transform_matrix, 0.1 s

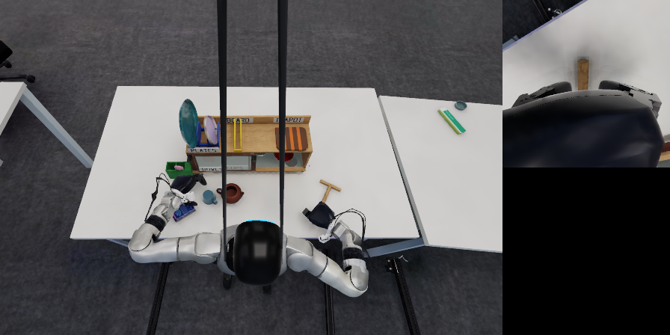R 176 -256 38, 24 -11 -96, 42 91 1, 31, tips -20 60 119, -20 106 119, -53 46 56. L 239 213 85, -5 -51 -86, 94 -31 13, 73, tips 15 41 125, 18 131 123, 51 52 62. Camera -139 14 1049, 46 0 -89, 4 -100 2
right matrix: -0.873 0.423 0.244 0.176 0.409 0.906 -0.108 -0.256 -0.267 0.005 -0.964 0.038; gripper: 0.031; thumb: -0.020 0.060 0.119; index: -0.020 0.106 0.119; middle: -0.053 0.046 0.056
left matrix: 0.332 0.942 -0.049 0.239 0.805 -0.310 -0.507 0.213 -0.493 0.128 -0.861 0.085; gripper: 0.073; thumb: 0.015 0.041 0.125; index: 0.018 0.131 0.123; middle: 0.051 0.052 0.062

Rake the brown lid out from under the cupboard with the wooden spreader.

right matrix: -0.864 0.441 0.244 0.177 0.425 0.898 -0.118 -0.262 -0.271 0.002 -0.963 0.041; gripper: 0.038; index: -0.020 0.105 0.119
left matrix: 0.332 0.942 -0.049 0.239 0.805 -0.310 -0.507 0.213 -0.492 0.129 -0.861 0.086; gripper: 0.080; thumb: 0.014 0.042 0.125; index: 0.018 0.130 0.123
